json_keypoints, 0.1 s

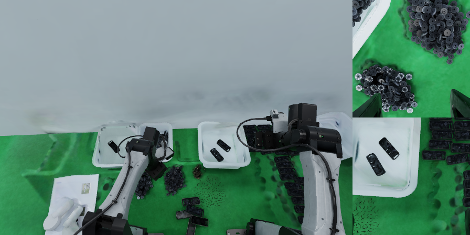R 274 -273 306, 49 1 -87, -1 -100 -1, 98. L 251 156 145, 11 -12 -99, -73 -68 0, 60. Camera -55 77 884, 62 -2 -78, -4 -100 -1
{"right": {"points": [215.3, -273.6, 411.0, 274.8, -213.9, 307.2, 273.8, -331.9, 305.8]}, "left": {"points": [238.2, 170.4, 263.5, 221.7, 128.9, 145.2, 280.0, 183.7, 144.9]}}

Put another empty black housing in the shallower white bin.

{"right": {"points": [215.3, -273.6, 411.2, 274.8, -213.8, 307.4, 273.7, -332.0, 306.0]}, "left": {"points": [192.0, 103.5, 260.9, 151.5, 84.4, 142.5, 229.3, 105.0, 140.0]}}
